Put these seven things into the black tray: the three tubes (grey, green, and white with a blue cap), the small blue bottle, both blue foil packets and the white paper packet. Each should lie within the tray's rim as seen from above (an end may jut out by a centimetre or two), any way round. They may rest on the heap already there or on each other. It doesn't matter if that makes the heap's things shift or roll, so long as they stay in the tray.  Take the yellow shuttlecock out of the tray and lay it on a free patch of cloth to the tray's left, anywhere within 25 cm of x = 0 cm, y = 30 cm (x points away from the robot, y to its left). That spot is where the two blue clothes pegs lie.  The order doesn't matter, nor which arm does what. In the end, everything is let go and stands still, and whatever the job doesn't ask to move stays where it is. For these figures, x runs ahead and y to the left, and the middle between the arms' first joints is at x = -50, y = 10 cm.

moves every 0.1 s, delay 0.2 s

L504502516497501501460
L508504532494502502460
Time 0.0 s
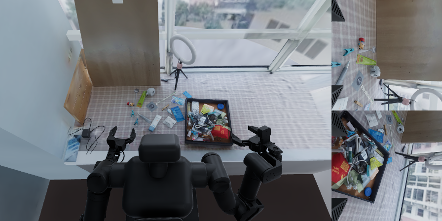C560 R603737356469559575592500539108e588750259 L434772379513527595599497487108e416748237

L515500554492504503460e473539568
L518502566489505503466e474542594
L519498574489506504483
L519499575489505504492
L519499575489505504500
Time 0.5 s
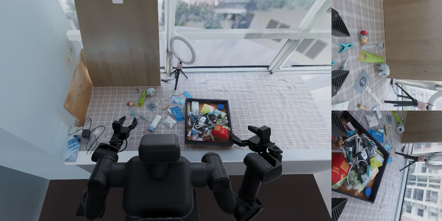C560 R603737356469559575592500539108e588750259 L441779403517547587598498481059e410759266

L519500574488505504500
L518501568490504503500
L517501562492503502500
L514508550492503502500
L512508542492503503500e502469553
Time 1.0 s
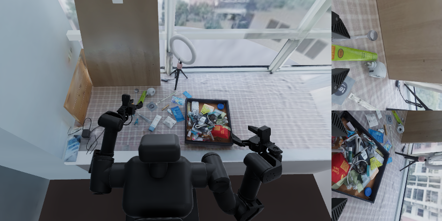C560 R603737356469559575592500539108e588750259 L449781437520564574597500474057e413759313

L508511530492503503500e499472541
L503511523493503503500
L501510513495502502500
L501506507
L502503503
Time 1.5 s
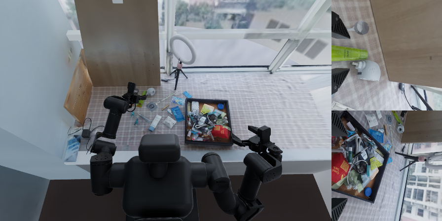C560 R603737356469559575592500539108e588750259 L453787450521573565595500470057e415749332

L502501501
hold
L501498501
L501498501
L501498501
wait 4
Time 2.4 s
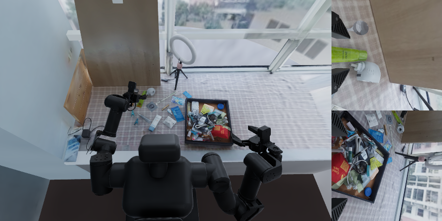C560 R603737356469559575592500539108e588750259 L453788451520574564595500470057e415747334

hold
L504512506499501500500
L507525512499502500500
L505530509
L502529504
L500519501
L500513499
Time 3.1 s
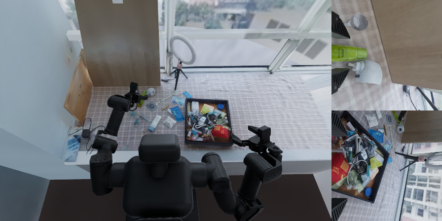C560 R603737356469559575592500539108e588750259 L455796455522574564595500468057e417746336

L499506499500500500460
L500504498500500500460
L500502499500500500460e494498500
L500502499500500500469e494498501
L498502499500500501472
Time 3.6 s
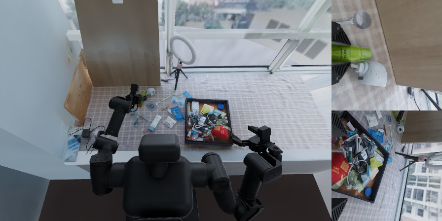C560 R603737356469559575592500539108e588750259 L455800455522574564595500468030e417747335

L498502499500500500472
L498502499500500500472
L498502499
L498502499
L498502499
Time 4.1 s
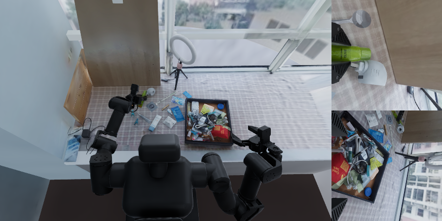C560 R603737356469559575592500539108e588750259 L455800455522574564595500467029e416746336

L498502499
L499502499
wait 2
L499484499499503500490
L499467499500505499490
L509443498502510498490
L522429495503513497490
L541442485504514498490
L556461475504515498490
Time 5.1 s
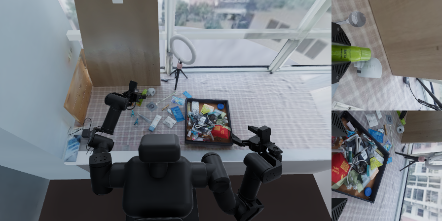C560 R603737356469559575592500539108e588750259 L458784452531574559590497456029e412743337

L566484466502515498490
L567492465502513497490
L568497464502512497490
L568497464502512498490
L568496464502512498490
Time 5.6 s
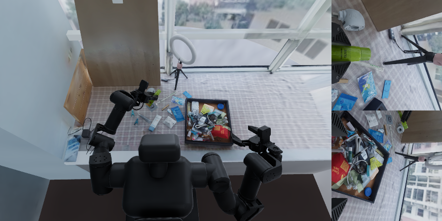C560 R603737356469559575592500539108e588750259 L485774439546570554579497438029e414743338

L568495464502513497490e517503502
L567496464502513497490e517500504
L566495466502512498490
L568493465502512498490
L568494465502512498490
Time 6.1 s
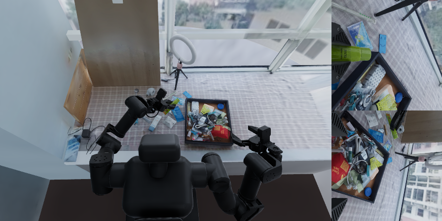C560 R603737356469559575592500539108e588750259 L517775421559568545564495423029e423746337

L566495466502512498490e525493508
L566495466502512497490e525490509
L559498470502510498490
L554502471502509499490
L544508477502509499490
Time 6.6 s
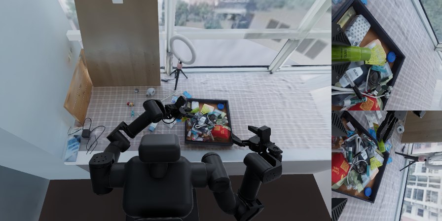C560 R603737356469559575592500539108e588750259 L551774403569564533546495412029e436744340

L537512481502509498490
L523517489501507499490
L515517494502505500490
L508511498501503500490
L505507498
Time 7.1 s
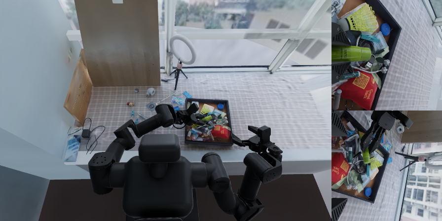C560 R603737356469559575592500539108e588750259 L570780392575561523533496406029e444740343

L502505499500501500521
L501503499501501501521
L499503499500501501518
L500499501500500500508
L501497502
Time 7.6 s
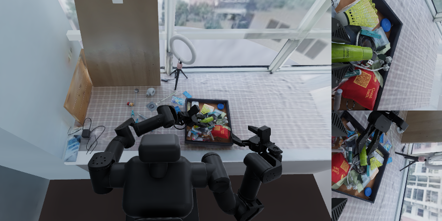C560 R603737356469559575592500539108e588750259 L571783392576562522531496405044e445738344

L501497501
L501497501
L501497501
L501497501
L501497501
L501497501
L501498500
hold
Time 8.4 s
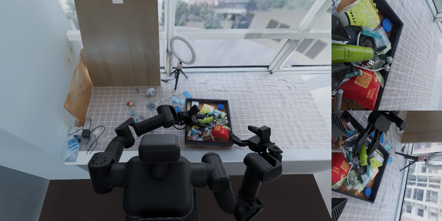C560 R603737356469559575592500539108e588750259 L571783392575562522531496405049e445738344

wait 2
L498484500500496501500
L495469500499492502500
L473463499499487501500
L449469500499483502500
L433490500498483503513
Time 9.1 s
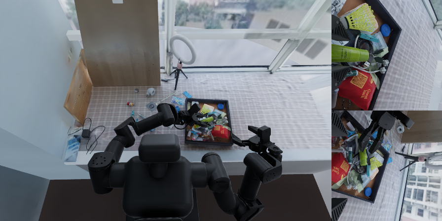C560 R603737356469559575592500539108e588750259 L568775392572564528540496408049e443739344

L433502498498486502513e456522480
L430512498498486502510e452519477
L429512499499486503500
L431512496498486502500
L430512497498486502500
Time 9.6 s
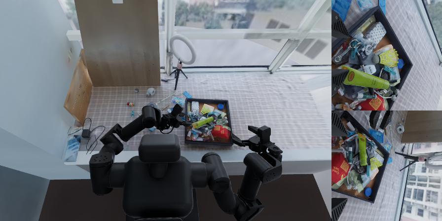C560 R603737356469559575592500539108e588750259 L531774392556568546566497425061e422748334

L430512497498486503500
L431511498499485503500
L438511499499488502500
L444513497499491501500
L453512498499491501500
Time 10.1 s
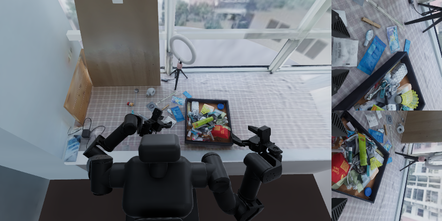C560 R603737356469559575592500539108e588750259 L500779391542572556581499441061e403752320

L460514498498491502500
L472514498498492502500
L478515499499492502500e497505482
L489512498500495501500e501506486
L495508498
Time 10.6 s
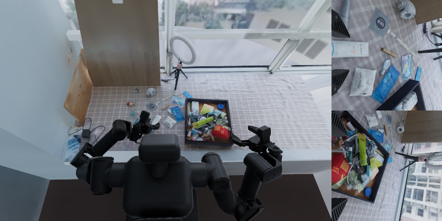C560 R603737356469559575592500539108e588750259 L480785391531574560589500454061e391751308

L499503499
L499502500
hold
hold
hold
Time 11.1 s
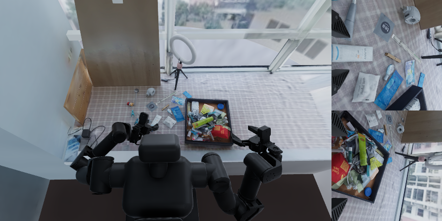C560 R603737356469559575592500539108e588750259 L478787391529574561590500457061e392752305

L502513507
L505525513
L506529509
L504527504
L502519501
L501513498
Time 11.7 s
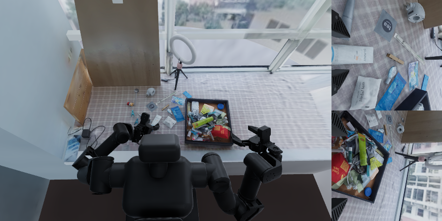C560 R603737356469559575592500539108e588750259 L479796395528573562590501457061e393753305

L501505499499499500460
L501503499499499500460
L501501499499500500460
L500501500500500500465
L500502499500500500469
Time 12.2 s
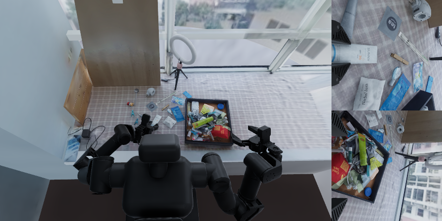C560 R603737356469559575592500539108e588750259 L479800395528574561591500458034e394754305

L500502499500500500469
L500501499499500500469
hold
hold
hold
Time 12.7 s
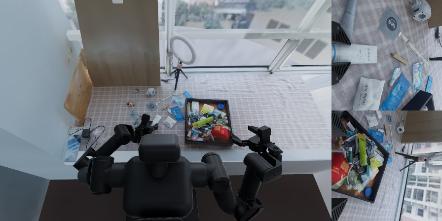C560 R603737356469559575592500539108e588750259 L479800395528574561591500458032e394754305

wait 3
L503485499501506499490
L506468498501511499490
L527456497503516498490
L548453495505519496490
L566465487504520496490
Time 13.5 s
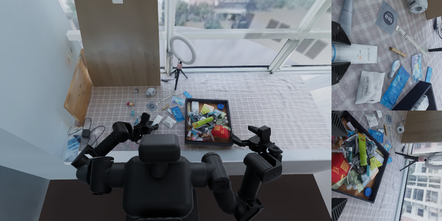C560 R603737356469559575592500539108e588750259 L482794393535575557586499449032e393752308

L570476486503518497490
L573482484502518497490
L571483485503518497490
L571484485503518497490e540497528
L571485484502518497490e541493528
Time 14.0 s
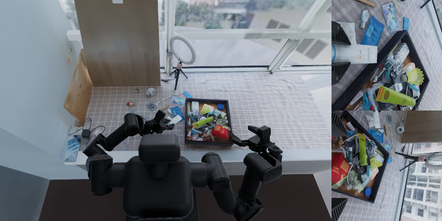C560 R603737356469559575592500539108e588750259 L514780386556570545565498424032e406751324

L570486483502517497490
L569486485503517497490
L564496485503517497490
L558505488503517497490
L543519490502515499490
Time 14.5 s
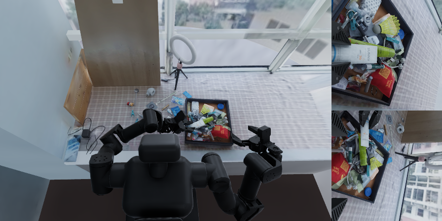C560 R603737356469559575592500539108e588750259 L549774378571565527538498407032e426747337

L533524492502513499490
L520524495501509499490
L514521496501507499490
L508513499501504499490
L505508499501503499490
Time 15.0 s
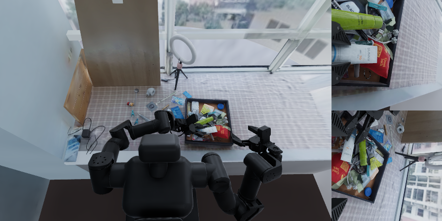C560 R603737356469559575592500539108e588750259 L567784374578562512516499401032e437742343

L502506499500502500523e500494505
L500506498500501501523e500494505
L498506498500500502520
L497503503501499501509
L497502505
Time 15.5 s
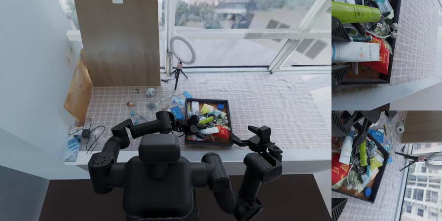C560 R603737356469559575592500539108e588750259 L570786372579561508511499401051e438740344

L497502505
L497502505
L497502505
L497502506
L497502506
L496487506501495500500
L495471506501491500500
L481453509502485499500
Re503493490 L468444508502480497500
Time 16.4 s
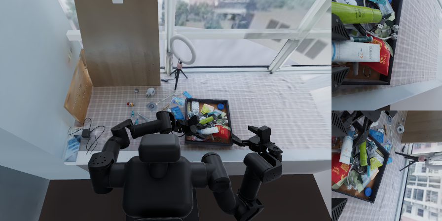C560 R603737356469559575592500539108e588749258 L568782374577562515519500402053e435741342

Re504491488 L449460513502480497500
R502500498 L440478514502483496500
R497505507499493497460 L432494517502483498500
R491509515499486494460 L432496515501483498500
R484517525498476491460e528479501 L432497516501484498500
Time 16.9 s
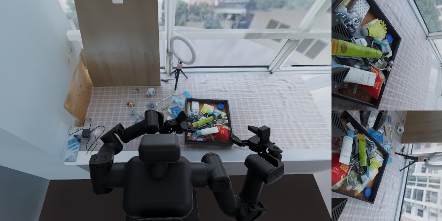C560 R603737358467559574591498542105e592746257 L542767381569559542550503414054e421747334

R480521532497470489472e539471508 L432497517502483498500
R479525533495469488489 L432497517502483498500
R478525534496468488500 L433498515501484497500
R478524534496467488500 L431498517501483498500
R479523535496468488500e541458548 L431498517502483498500e465495461
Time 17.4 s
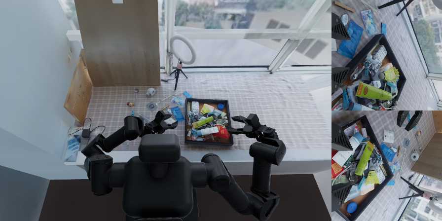C560 R594745371450568553563486577064e605736263 L511767389556557560572503430054e400750320

R479522535497468488500e538450555 L431498517502483498500e468492461
R481523535497468487500 L431499516501483498500
R481522534496470487500 L430499517501483499500
R491513521497482491500 L459499509501490500500
R503513510497487492500 L459499509501490499500
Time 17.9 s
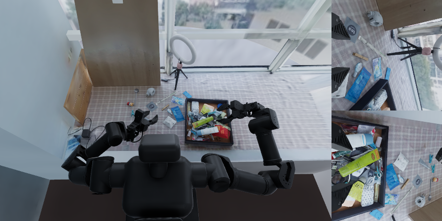C560 R582755389445581519507482598064e622712288 L476767398537554576589502455054e383745303

R495512515498487494500 L474498506501493498500
R498519526497481488500 L457499511501490500500e490492481
R493523519496484490500e469469565 L472499506501493499500
R481531526496478490500e458501574 L457499511501490499500
R486520518497485494500 L473499506501493499500
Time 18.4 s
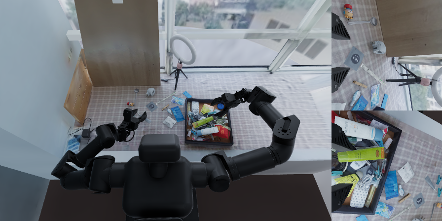C560 R578759400452588504478484596064e619675316 L456766403524553582595502470054e376740294

R492511508499494498500 L485499504501496501500
R503505499
L502498500
L502497500
L502497500
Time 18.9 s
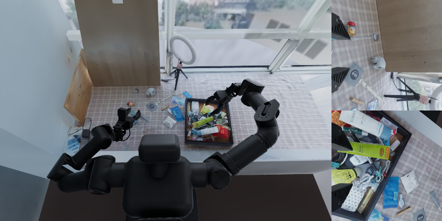C560 R574765405458591494461488591064e610675332 L447767405518552583598502478054e374738290

L502498500
L502498500
L502498500
L501498500
L501497500
L501498500
L501498500
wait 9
R501500499e500499499
R506498499500501499500e501497497
R513496498500502498500e503495494
R519492498501503497500e506494490
R526491495501503496500e508493486
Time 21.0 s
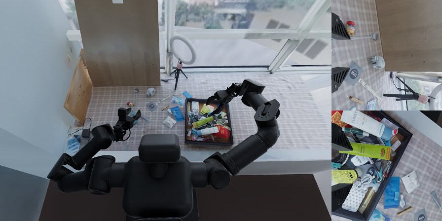C560 R576765405459591494462488592064e610675331 L448766405518552584598502478054e374738290

R530489494501504496500e509493484
R534488492501505496500e510493481
R536487489501506496500e511493478
R537488487501506497500e512495475
R537489485501506497500e513497474
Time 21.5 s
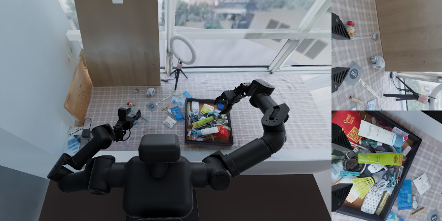C560 R590760402465594498467489594064e614672324 L448766405518552584598502478054e374738290

R535492482501506498500e513500472
R531494481501506499500e513503471
R527497480501506500500e512507472
R521500480500505501500e511511473
R514504481500504502500e510515476
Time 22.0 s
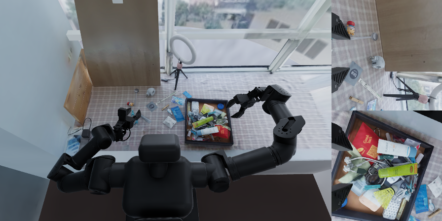C560 R609757393469595503477490597064e621673310 L448766405518552584598502478054e374738290

R506508484500503503500e509518478
R498510486500501504500e508521482
R490511490500500505500e506524486
R483512495500498505500e504525491
R475511499500496505500e502526497
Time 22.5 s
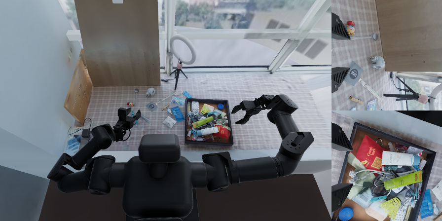C560 R612761385466594503482490598064e625680301 L448766405518552584598502478054e374738290

R470510503501494504500e501526502
R465508507501492503500e499524506
R461504510501491503500e497522512
R459501513502489502500e496519516
R459498514503488500500e494515519
